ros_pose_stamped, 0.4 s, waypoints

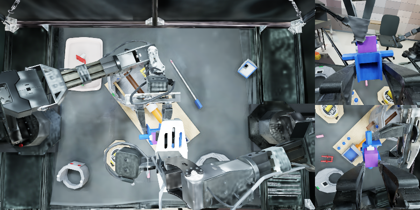R -28 -15 324, 27 20 -94, 96 -3 27, 23. L -11 3 273, -100 -5 -3, -5 98 17, 40. Camera 7 6 846, 10 -2 -99, 0 -100 2
right_pose: {position: {x: -0.0283, y: -0.0153, z: 0.3239}, orientation: {x: 0.697, y: 0.697, z: 0.167, w: 0.024}}
right_gripper: {position: 0.0231}
left_pose: {position: {x: -0.0108, y: 0.0035, z: 0.2728}, orientation: {x: 0.079, y: -0.712, z: -0.045, w: 0.697}}
left_gripper: {position: 0.0396}

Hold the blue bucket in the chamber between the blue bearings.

right_pose: {position: {x: -0.0280, y: -0.0157, z: 0.3244}, orientation: {x: 0.698, y: 0.695, z: 0.169, w: 0.021}}
right_gripper: {position: 0.0387}
left_pose: {position: {x: -0.0108, y: 0.0042, z: 0.2729}, orientation: {x: 0.079, y: -0.711, z: -0.044, w: 0.698}}
left_gripper: {position: 0.0000}
